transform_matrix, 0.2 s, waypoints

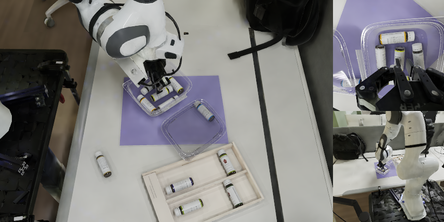R 482 150 54, 6 -4 -100, -56 83 -7, 21. Camera 525 -445 878, -1 53 -85, 100 2 0
matrix: -0.826 -0.560 0.057 0.482 -0.562 0.826 -0.042 0.150 -0.023 -0.067 -0.998 0.054; gripper: 0.021

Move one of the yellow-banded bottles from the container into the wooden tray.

matrix: -0.817 -0.577 0.005 0.492 -0.577 0.817 -0.007 0.146 0.000 -0.009 -1.000 0.057; gripper: 0.039
